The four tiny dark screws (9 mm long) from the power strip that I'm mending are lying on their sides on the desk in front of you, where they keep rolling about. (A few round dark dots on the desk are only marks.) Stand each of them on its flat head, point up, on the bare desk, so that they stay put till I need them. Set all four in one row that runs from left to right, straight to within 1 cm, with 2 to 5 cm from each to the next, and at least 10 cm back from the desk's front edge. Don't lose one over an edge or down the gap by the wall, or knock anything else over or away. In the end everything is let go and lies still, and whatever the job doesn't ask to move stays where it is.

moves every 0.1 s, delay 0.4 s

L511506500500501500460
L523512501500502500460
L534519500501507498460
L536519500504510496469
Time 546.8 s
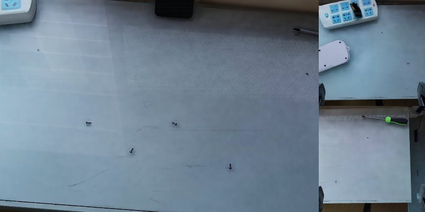C565 R573602316503589546600501493098 L436602327504589546600499493098

L528513501506509495478
L529510503507514494494
L531510505508518492500
L534513504508523491500
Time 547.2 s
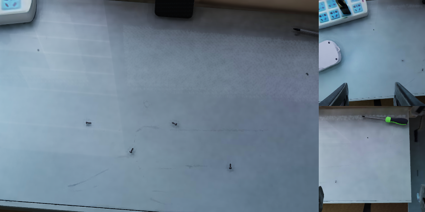C565 R573602316503589546600501493098 L445609326508590543599498484034

L535513503508526490500
L536511503509528490500
L536509503510529490500
L535509502510529490500
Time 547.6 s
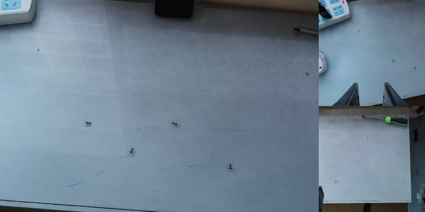C565 R573602316503589546600501493098 L453615326520588544595493471028

L535508501510529490500
L534508501510530489500
L534509500509530489500
L534512500508530489500
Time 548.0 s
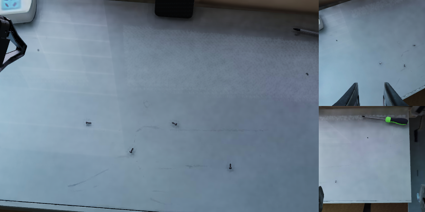C565 R573602316503589546600501493098 L461622326537584540585487449028

L533514500508530489500
L533513499508530489500
L532512498508530489500
L532512497508530488500
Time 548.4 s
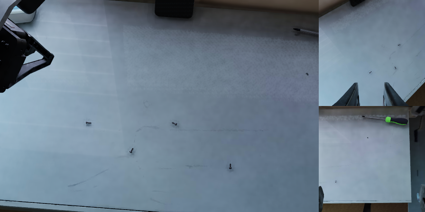C565 R573602316503589546600501493098 L469626326553578534568484429028

L532513495508530488500
L531514494507530488500
L531513494507529487500
L530513494507529487500
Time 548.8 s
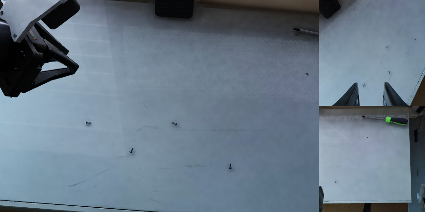C565 R573602316503589546600501493098 L476632327566572521546483413028

L530511494507529487500
L530510495507529486500
L530508496508528486500
L530510494506528486500
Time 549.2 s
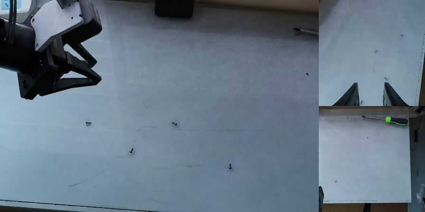C565 R573602316503589546600501493098 L484640326575566504520484403028

L529511491505527486500
L531514491504527486500
L531518490503527486500
L531521490502522487500
